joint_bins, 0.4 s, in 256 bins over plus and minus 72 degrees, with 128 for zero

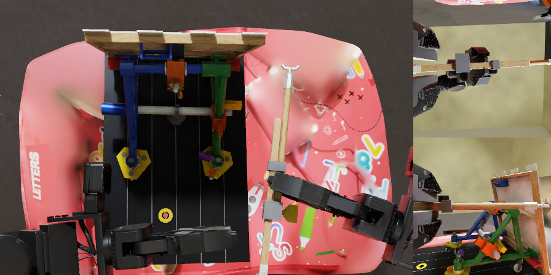R joints 16 -51 5 -100 -109 51 25, 325 -148 216, 38 91 -15, -2 -15 -99, 12. L joints -24 44 -72 -94 109 24 -40, 249 -74 209, 8 -99 12, -4 12 99, 21. Camera 301 7 858, 14 -8 -99, -1 -100 8

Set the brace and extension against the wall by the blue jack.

128 128 128 128 128 128 128 0 123 140 132 119 117 124 131 68
